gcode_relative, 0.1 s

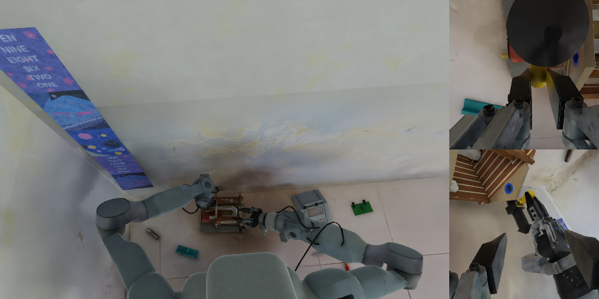R 335 -32 263, 35 79 -51, -70 58 42, 56. L 390 103 170, -5 1 -100, -7 -100 0, 14. Camera 64 36 1572, 41 -3 -91, -8 -100 -1

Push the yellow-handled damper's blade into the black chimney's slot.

T1 G91 G1 X0.0 Y0.0 Z0.0 A0.0 B0.0 C0.0 S56.0
T2 G91 G1 X-0.2 Y-0.2 Z0.4 A0.0 B0.0 C0.0 S9.1
